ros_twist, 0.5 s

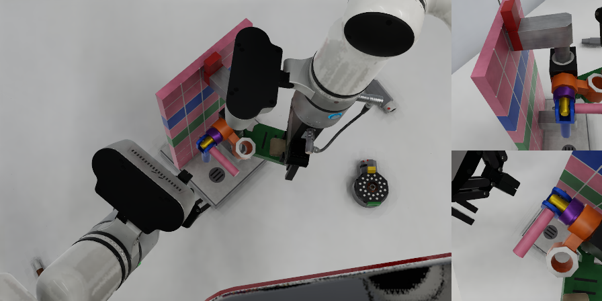R 342 -68 169, 4 11 -99, 96 -29 1, 23. L 317 76 172, 57 -39 -73, -70 -69 -18, 0. Camera 100 55 831, 35 -6 -93, -16 -99 0

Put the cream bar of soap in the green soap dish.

right_twist: {linear: {x: 0.027, y: 0.009, z: -0.009}, angular: {x: 0.04, y: 0.00, z: -0.15}}
right_gripper: {position: 0.000}
left_twist: {linear: {x: 0.000, y: 0.000, z: 0.000}, angular: {x: 0.00, y: 0.00, z: 0.00}}
left_gripper: {position: 0.000}
